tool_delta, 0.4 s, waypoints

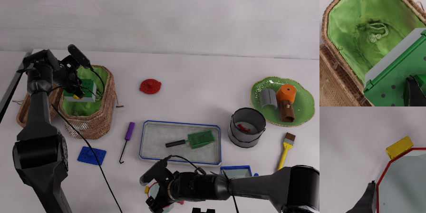R 6 899 374, -30 91 29, 69 0 72, 83. L -267 739 670, 14 88 46, 68 25 -69, 18. Camera 957, 0 78 62, 100 0 0

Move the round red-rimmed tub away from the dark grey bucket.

R501500497500500499516 L489504522494494502482
